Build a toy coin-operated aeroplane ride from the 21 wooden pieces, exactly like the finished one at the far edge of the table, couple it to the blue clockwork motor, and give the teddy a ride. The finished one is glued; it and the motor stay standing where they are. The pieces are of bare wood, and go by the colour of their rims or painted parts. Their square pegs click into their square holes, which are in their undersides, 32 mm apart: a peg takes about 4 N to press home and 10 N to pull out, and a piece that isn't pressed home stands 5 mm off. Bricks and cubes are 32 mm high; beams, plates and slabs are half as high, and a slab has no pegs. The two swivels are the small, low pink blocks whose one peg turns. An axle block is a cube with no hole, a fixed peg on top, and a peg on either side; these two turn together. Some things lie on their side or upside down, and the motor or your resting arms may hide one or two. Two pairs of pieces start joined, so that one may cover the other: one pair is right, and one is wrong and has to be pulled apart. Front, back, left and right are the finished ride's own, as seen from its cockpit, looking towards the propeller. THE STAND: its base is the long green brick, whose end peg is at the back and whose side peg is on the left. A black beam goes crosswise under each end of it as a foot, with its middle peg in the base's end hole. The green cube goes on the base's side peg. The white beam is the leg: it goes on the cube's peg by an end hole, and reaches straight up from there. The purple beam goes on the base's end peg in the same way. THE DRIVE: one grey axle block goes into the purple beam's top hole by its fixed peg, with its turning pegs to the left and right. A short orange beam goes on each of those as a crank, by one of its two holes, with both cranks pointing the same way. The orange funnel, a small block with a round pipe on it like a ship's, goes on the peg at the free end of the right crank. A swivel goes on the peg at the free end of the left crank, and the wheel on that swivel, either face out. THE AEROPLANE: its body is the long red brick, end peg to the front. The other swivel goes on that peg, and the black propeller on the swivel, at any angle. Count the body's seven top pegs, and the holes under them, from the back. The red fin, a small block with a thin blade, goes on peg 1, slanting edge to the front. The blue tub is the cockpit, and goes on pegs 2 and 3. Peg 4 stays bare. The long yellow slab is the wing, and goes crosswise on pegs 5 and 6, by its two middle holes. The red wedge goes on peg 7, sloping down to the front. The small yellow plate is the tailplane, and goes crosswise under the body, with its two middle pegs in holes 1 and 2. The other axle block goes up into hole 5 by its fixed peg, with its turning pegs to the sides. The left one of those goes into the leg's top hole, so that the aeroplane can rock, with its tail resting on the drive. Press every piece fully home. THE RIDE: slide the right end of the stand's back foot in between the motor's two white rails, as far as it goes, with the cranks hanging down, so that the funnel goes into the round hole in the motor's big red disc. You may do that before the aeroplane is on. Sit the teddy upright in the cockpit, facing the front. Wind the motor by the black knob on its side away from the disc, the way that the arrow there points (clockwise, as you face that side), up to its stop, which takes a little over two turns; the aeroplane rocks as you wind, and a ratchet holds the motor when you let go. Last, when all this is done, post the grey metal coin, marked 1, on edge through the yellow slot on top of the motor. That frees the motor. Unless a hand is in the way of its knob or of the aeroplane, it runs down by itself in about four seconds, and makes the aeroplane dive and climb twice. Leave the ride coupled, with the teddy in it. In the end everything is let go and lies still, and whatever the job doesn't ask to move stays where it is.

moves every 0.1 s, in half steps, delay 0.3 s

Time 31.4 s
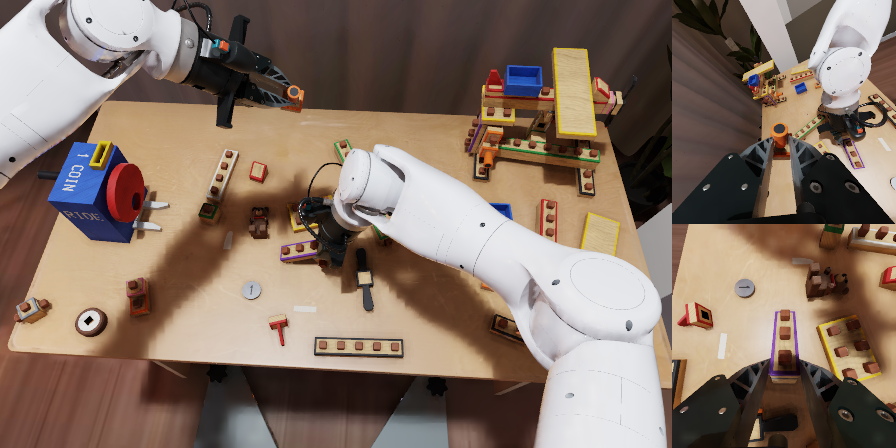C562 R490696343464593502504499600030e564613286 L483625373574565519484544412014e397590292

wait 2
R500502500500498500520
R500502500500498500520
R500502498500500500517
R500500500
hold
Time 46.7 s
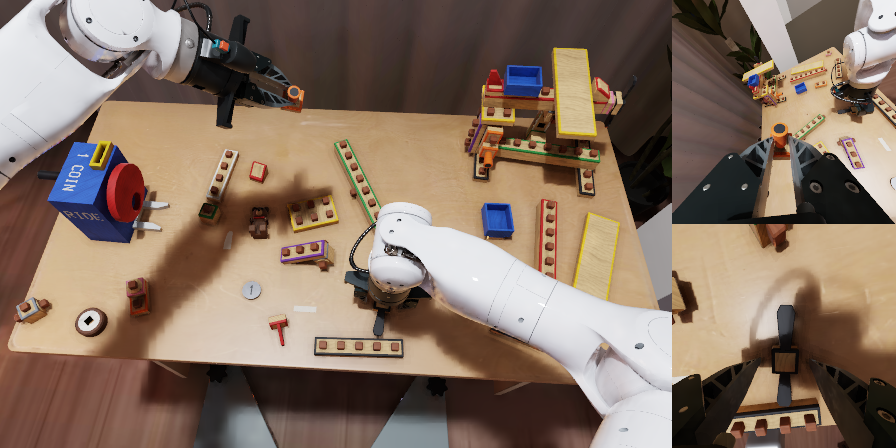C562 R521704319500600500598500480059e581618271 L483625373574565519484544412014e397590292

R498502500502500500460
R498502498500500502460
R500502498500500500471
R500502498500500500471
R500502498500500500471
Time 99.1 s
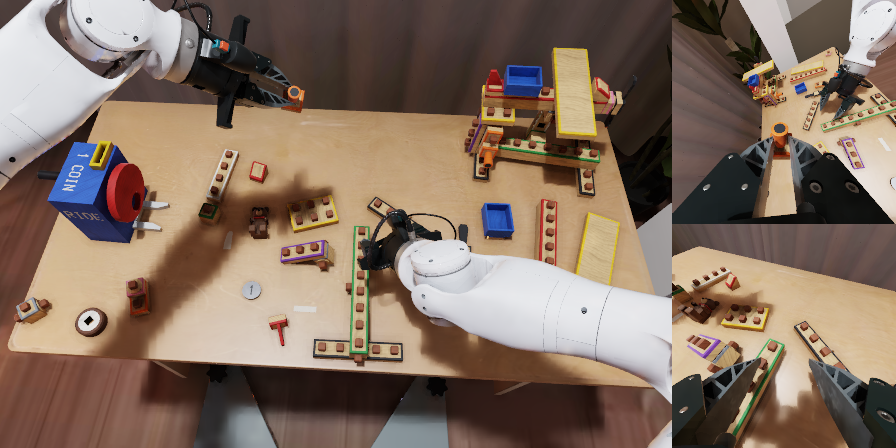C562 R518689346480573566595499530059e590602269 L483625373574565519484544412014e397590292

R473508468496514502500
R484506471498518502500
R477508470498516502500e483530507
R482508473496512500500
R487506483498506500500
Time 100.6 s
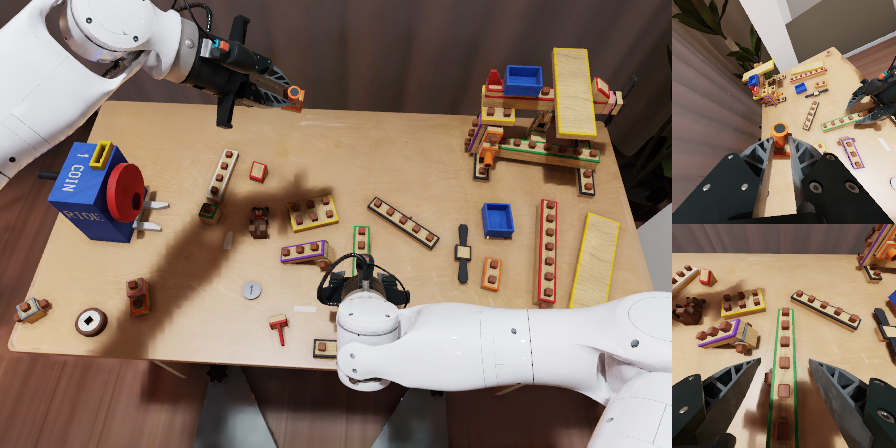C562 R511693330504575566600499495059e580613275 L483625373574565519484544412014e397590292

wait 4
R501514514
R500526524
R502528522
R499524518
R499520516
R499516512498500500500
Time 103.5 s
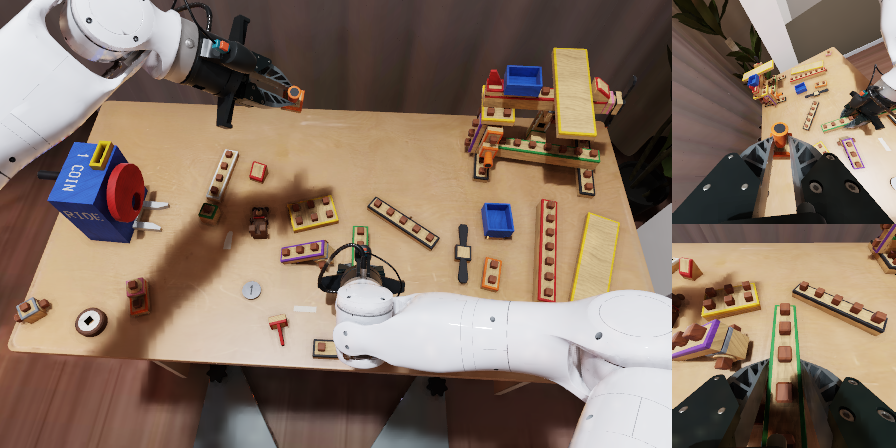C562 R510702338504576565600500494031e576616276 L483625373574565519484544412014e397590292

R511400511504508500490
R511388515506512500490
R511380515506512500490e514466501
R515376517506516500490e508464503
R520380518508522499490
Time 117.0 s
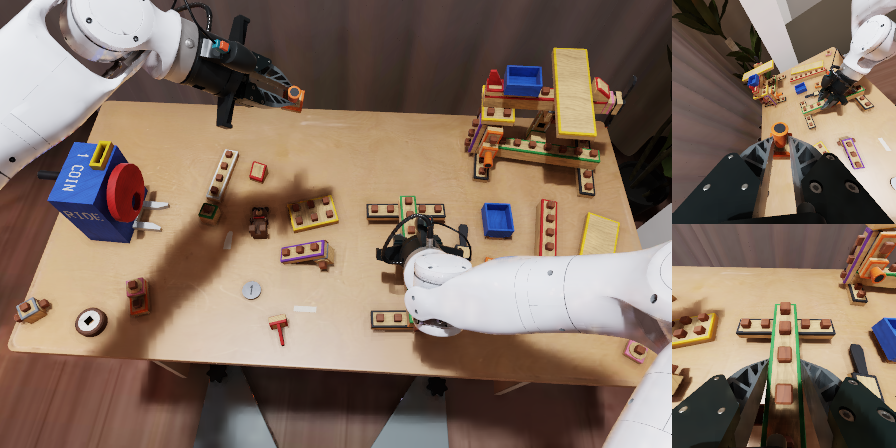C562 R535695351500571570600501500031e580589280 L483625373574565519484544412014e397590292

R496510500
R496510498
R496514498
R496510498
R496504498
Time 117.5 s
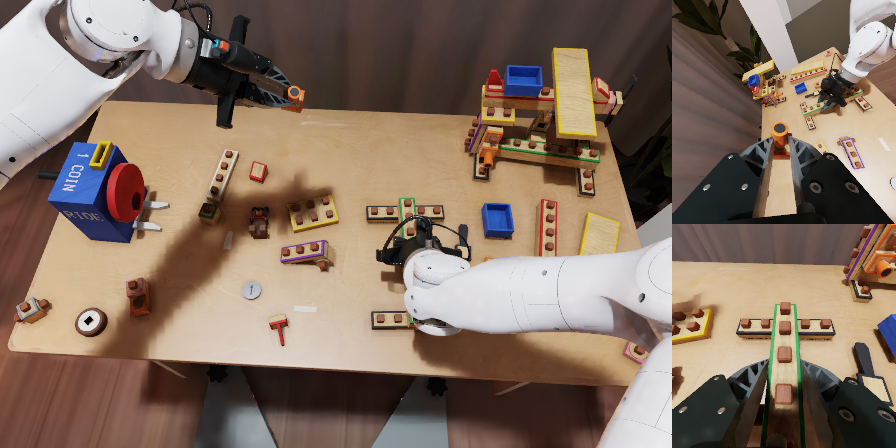C562 R535698351499572570600500501031e579591281 L483625373574565519484544412014e397590292

R496502498
R496502498
R496502498
R496502498
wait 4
L499526486496500498490
L498552470490498497490
L493568460488498497490
L493570458488498497490
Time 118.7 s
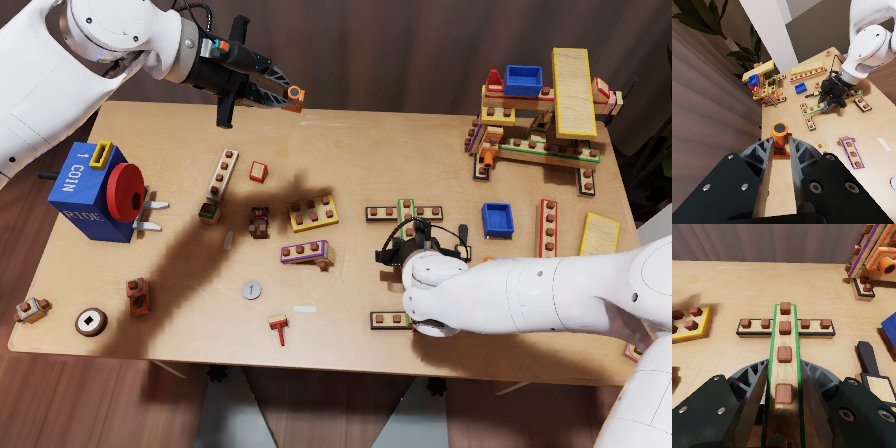C562 R534700351499572570600501501031e579592281 L483625373574564519484544412014e397591292

L495568458488498495490
L496546472492500497490
L494544472492500499490
L495552466490500497490
L495568458488498497490
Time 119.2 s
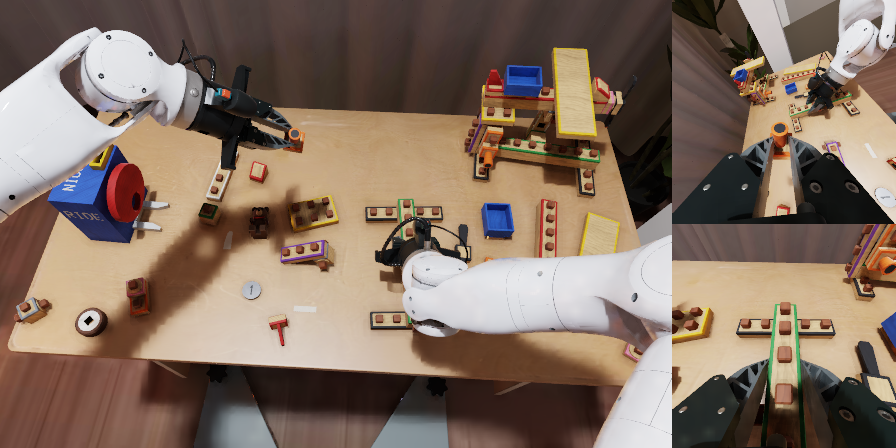C562 R534700351499572570600501501031e579592281 L482640364576563514487536408014e392597288

L496548472492498497490
L496544472492500497490e491528487
L495554466490500497490
L497568458488498495490
L498544472492498497490
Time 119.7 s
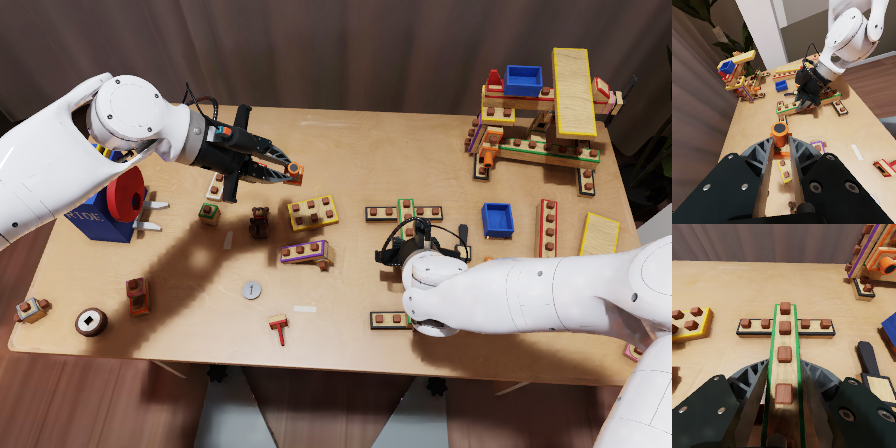C562 R534700351499572570600501501031e579592281 L481651357578562510488530405014e389601284

L496544470490500499490
L495552466490500497490
L493568458488498495490
L496546470492498497490
L496544472492500499490
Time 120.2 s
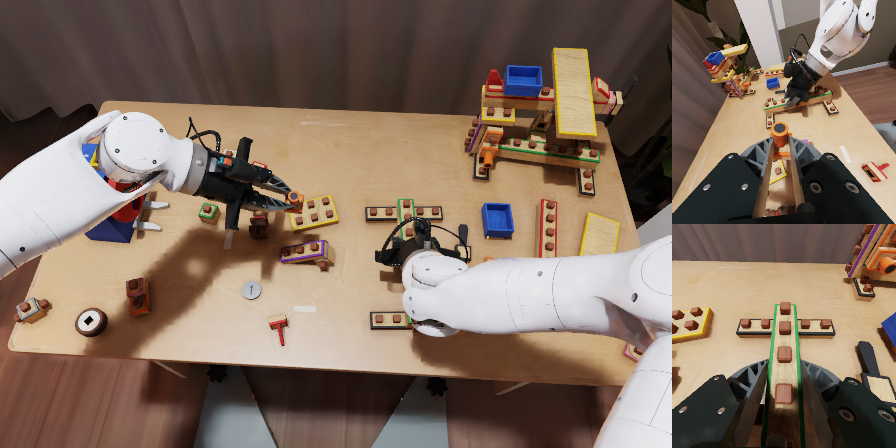C562 R534700351499572570600501501031e579592281 L481665348580560505490522403014e387607281

L497552466490500497490
L495568458488498495490
L496548472492498497490
L494546472492498499490
L496548470492498497490
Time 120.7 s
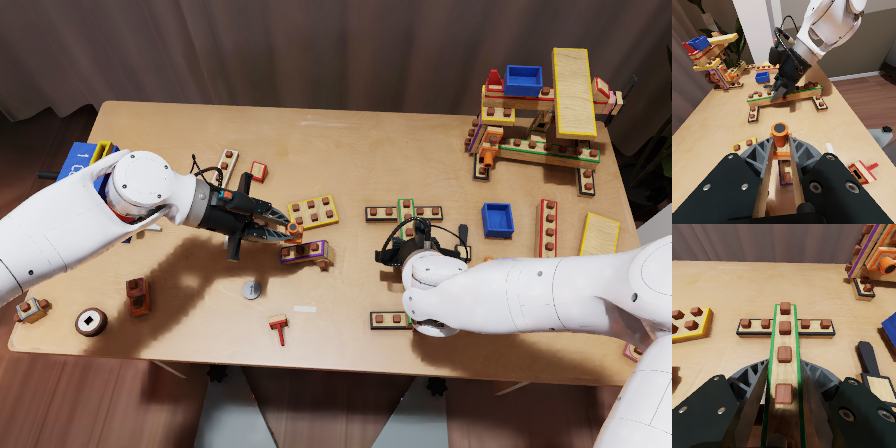C562 R534700351499572570600501501031e579592281 L480676341582558501491515402014e386611279

L495554466490500497490e503530486
L496544472492500499490e503528488
L501524484
L501520486496500498490
L501518488496498496490
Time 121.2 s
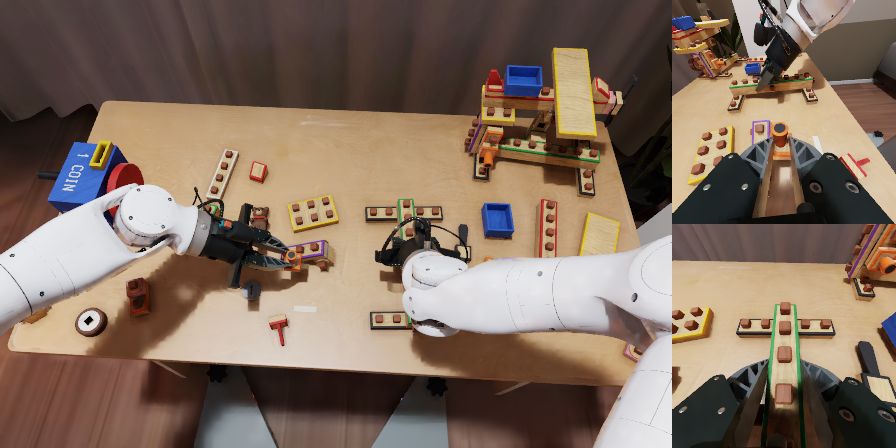C562 R534700351499572570600501501031e579592281 L479688334583556498492508401014e386616276

L499520488
L499518490496500500490
L499516490
L501516488498500498490
L499516488
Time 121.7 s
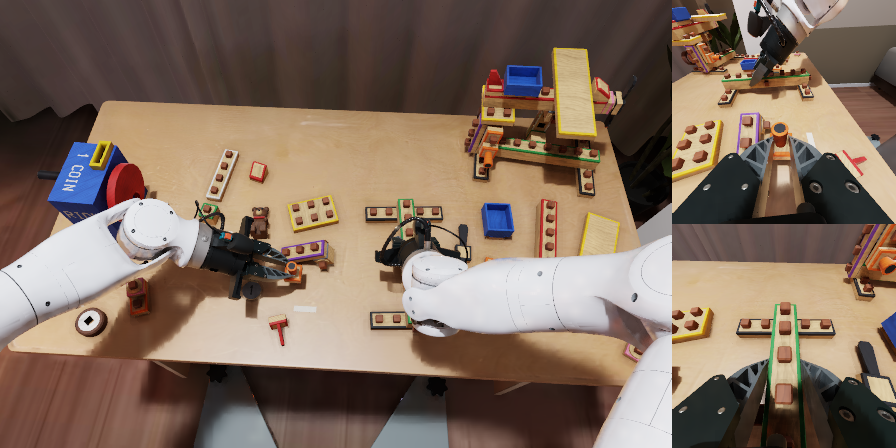C562 R534700351499572570600501501031e579592281 L479693331584554497493505400014e387619275

L499516490496500498490
L501510494
L502506496
L502502496
hold
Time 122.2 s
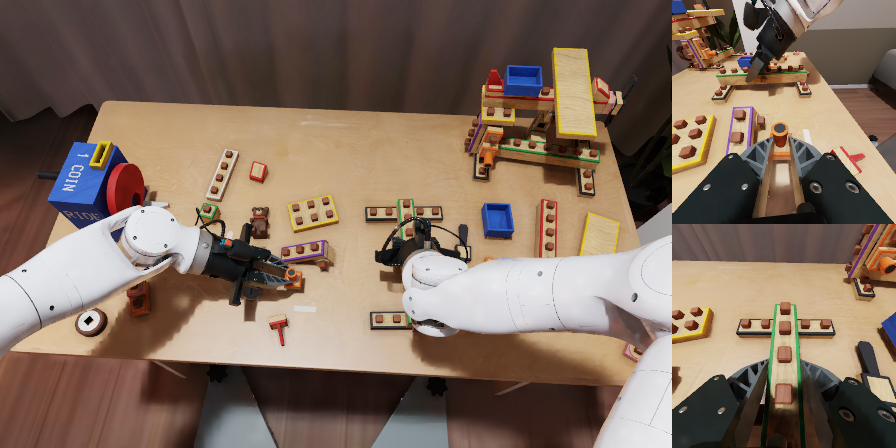C562 R534700351499572570600501501031e579592281 L479696329584554496493503400014e387621274

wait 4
L500508500
L498514500
L498518500
L498516500
L498510500498500502490
L498512502
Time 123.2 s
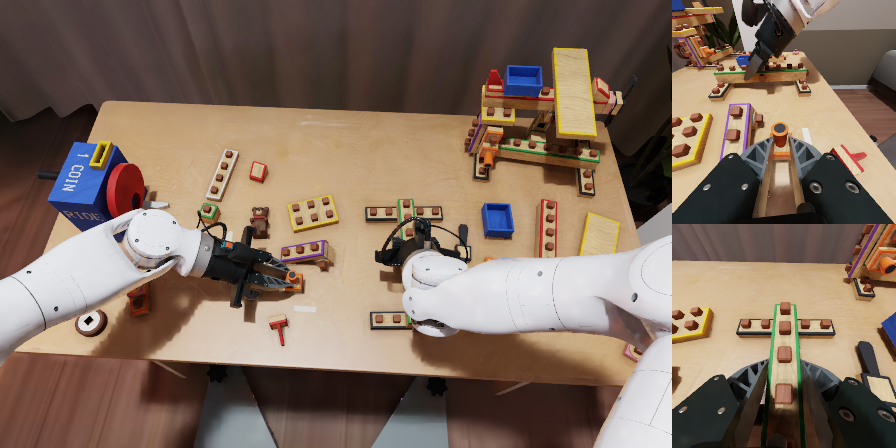C562 R534700351499572570600501501031e579592281 L479698328585553495493503400014e388622275

L498514502
L498508502
L498504500
hold
hold
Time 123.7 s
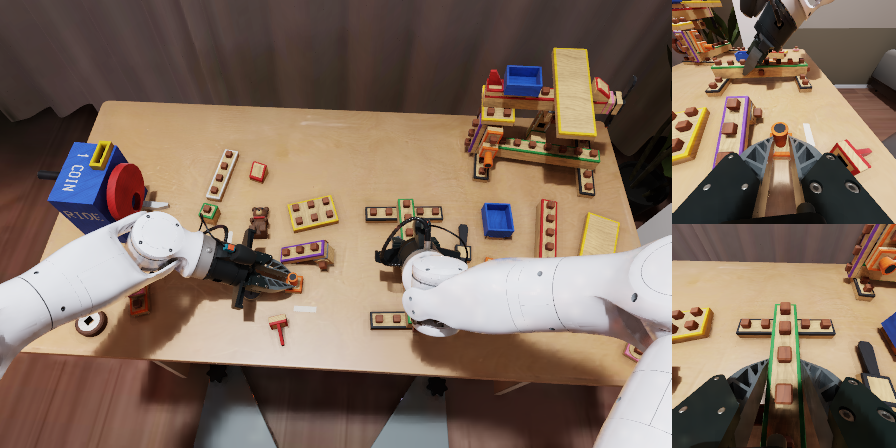C562 R534700351499572570600501501031e579592281 L479701328584554495493502400014e389623275

L500502500500500500522
L500502500500500500522
L498500500500500500517
hold
hold
hold
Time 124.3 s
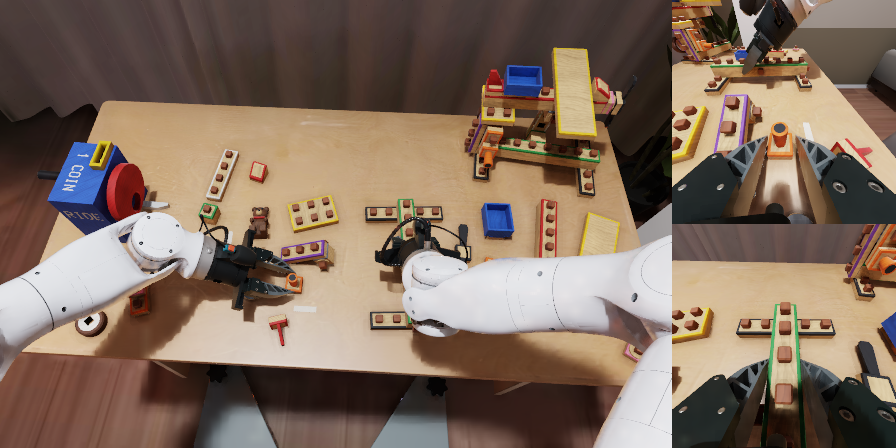C562 R534700351499572570600501501031e578592281 L479701328584554495493502400034e389623275

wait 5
R500500500500500500519
R500500500500500500519
R502500500500500500517
R508496505
R506496505
R506496505
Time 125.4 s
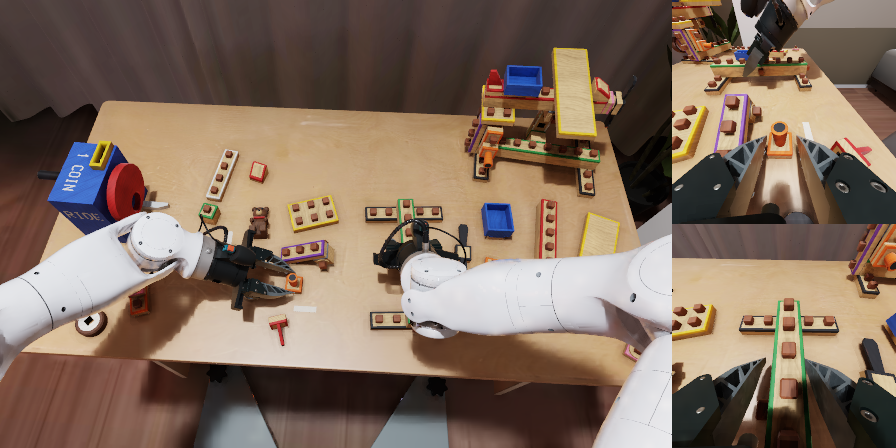C562 R533700350498572569600501502049e578592281 L478701328584554495493502400035e389623275

R504496504
R504498502
hold
hold
hold
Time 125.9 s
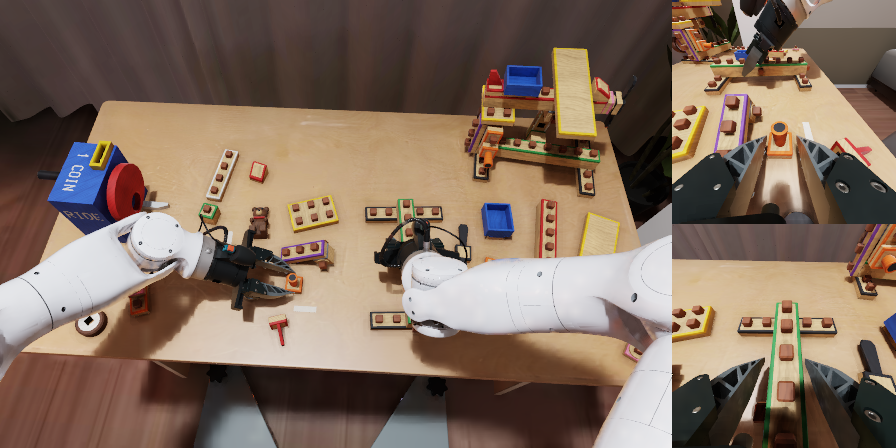C562 R534700351499572569600501501049e579592281 L478701328584554495493502400035e389623275

hold
R501480482 L482488501
R499460462 L462476503
R487446461500488500500 L452468508
R477442470500478500500 L454466508
R469448487502472502500 L474480506
R462456497502466502500e524474474 L492492505
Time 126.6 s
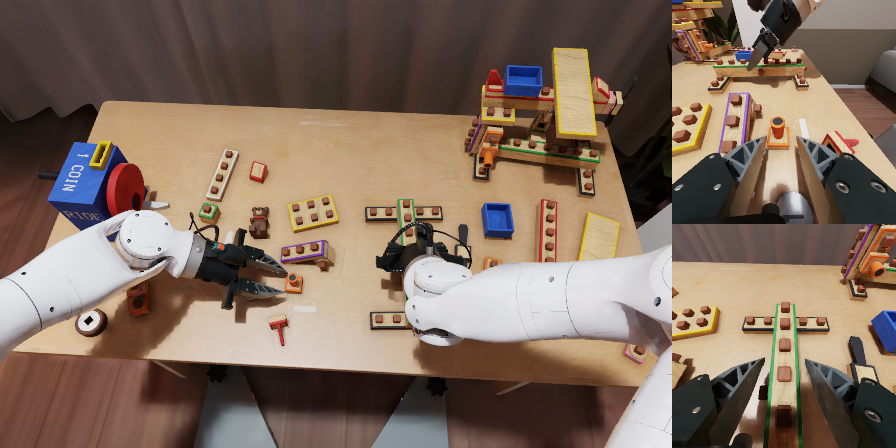C562 R534695346498572569600500502049e581588279 L473698328584554494492501400035e387621274

R462460501502464502500e520478476
R462458503502464504500
R462460503502464502500
R462462503502464500500
R462468503504464500500
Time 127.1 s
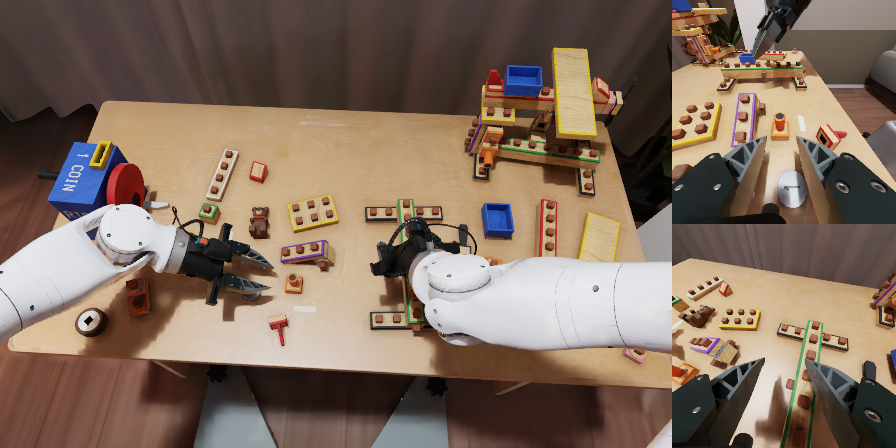C562 R524683343475571566594502534049e586579273 L469695329584554495493501400035e384619272

R464474505504464502500
R462486501502464502500e496498502
R464492503502464500500e493504509
R460502501500464500500
R460508501502464500500
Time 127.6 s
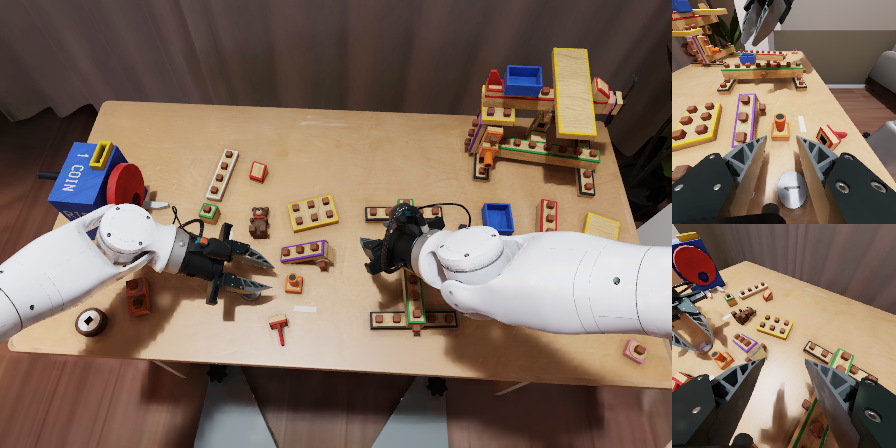C562 R514676343455569557579502561049e586575272 L469695329584554495493501400035e384619272

R458518501502462500500
R458526499500462502500
R460534499500462502500
R460540499502464500500
R458544499502464500500
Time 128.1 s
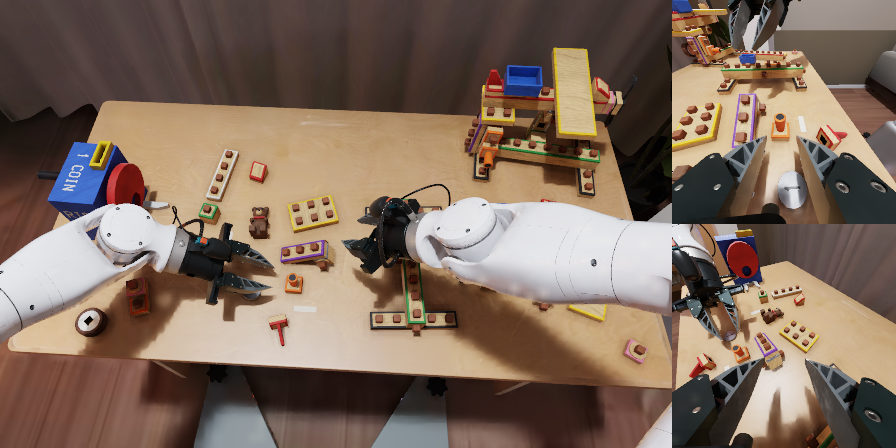C562 R504677343438568539555501584049e582577277 L469695329584554495493501400035e384619272

R458544497500464500500e458552532
R474530498500478500500e475538518
R476524500500484502500
R476524496500480500500
R476524498500480500500
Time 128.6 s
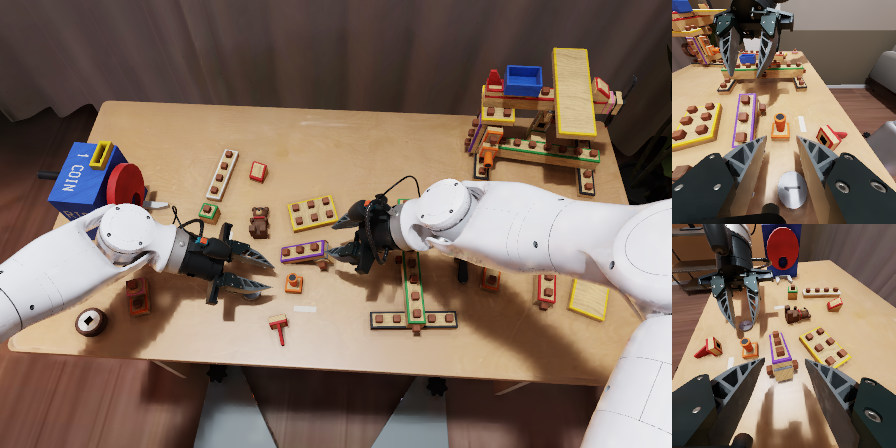C562 R495686343428567519525500597049e571586286 L469695329584554495493501400035e384619272

R480520498500484500500
R488514499500492500500
R488510497500492500500
R488510497500490502500
R486512497500490502500
